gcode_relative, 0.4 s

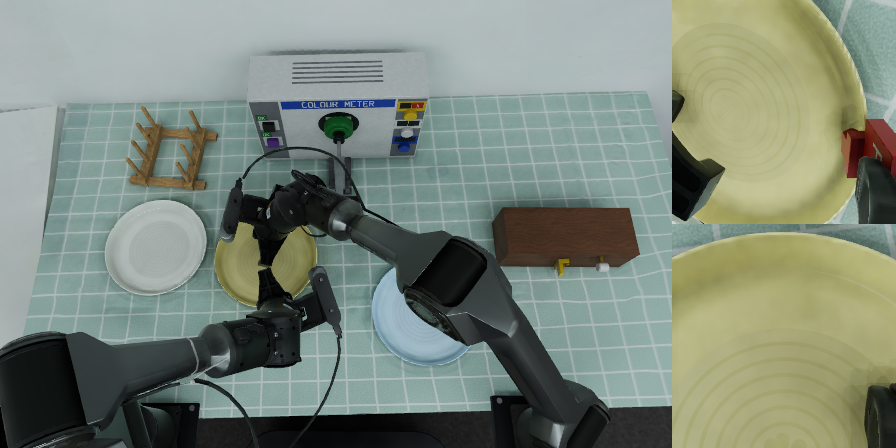R 331 151 17, 11 43 -89, 99 -16 5, 0. L 187 106 53, 38 13 -92, -88 -26 -40, 8. Camera 3 -5 858, 38 2 -92, 0 -100 -2

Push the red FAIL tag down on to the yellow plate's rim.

T1 G91 G1 X0.3 Y0.6 Z0.4 A0.2 B0.1 C0.0 S0.0
T2 G91 G1 X0.4 Y-0.4 Z0.5 A-0.4 B-0.5 C0.3 S28.1
